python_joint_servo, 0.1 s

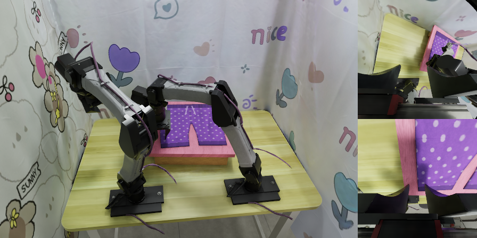R joints 61 120 112 -76 13 63, 213 125 126, 25 -3 -97, -6 -100 1, 45. L joints 44 71 92 -82 36 18, 218 312 303, 68 -16 -72, 15 -93 35, 79. Camera -524 125 841, 76 -8 -65, -11 -99 0
right.servo_j([1.057, 2.091, 1.950, -1.320, 0.234, 1.102])
right.gripper.move(0.045)
left.servo_j([0.766, 1.235, 1.597, -1.439, 0.627, 0.307])
left.gripper.move(0.079)

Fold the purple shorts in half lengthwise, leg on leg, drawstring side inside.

right.servo_j([1.043, 2.086, 1.908, -1.293, 0.227, 1.087])
right.gripper.move(0.041)
left.gripper.move(0.080)
